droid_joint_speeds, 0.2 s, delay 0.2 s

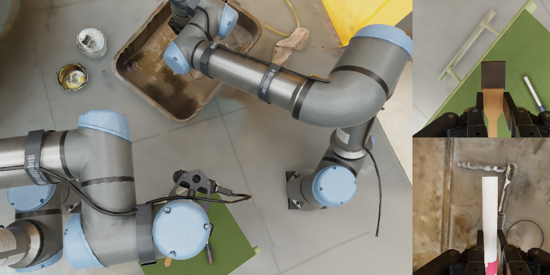R joints -36 -117 -86 -67 83 85, 513 4 134, 10 -7 -99, -53 -85 1, 16. L joints -173 -77 -98 -95 91 -66, -83 24 350, 1 0 -100, -32 -95 0, 23. Camera -57 27 1063, 23 -9 -97, -2 -100 9

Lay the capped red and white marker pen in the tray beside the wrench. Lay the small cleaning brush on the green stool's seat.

[0.01, -0.01, -0.02, 0.06, -0.01, 0.01, 1.00, -0.02, -0.01, -0.02, 0.03, 0.00, -0.02, 1.00]
